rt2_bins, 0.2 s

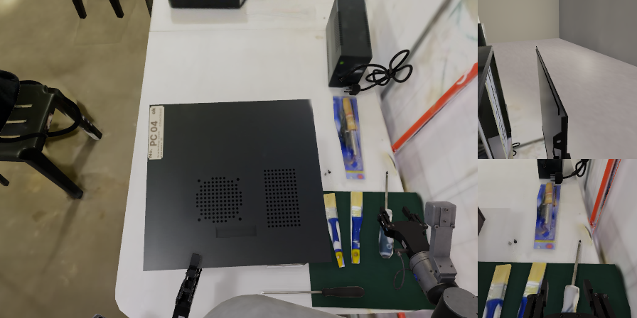R 394 -258 94, 82 17 -55, 20 -98 0, 47. L 176 152 254, 95 -7 32, -32 -8 94, 7. Camera 112 63 831, 42 9 -90, 21 -98 0

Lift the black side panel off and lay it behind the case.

0 128 128 128 128 128 128 86 128 128 128 128 128 128 255
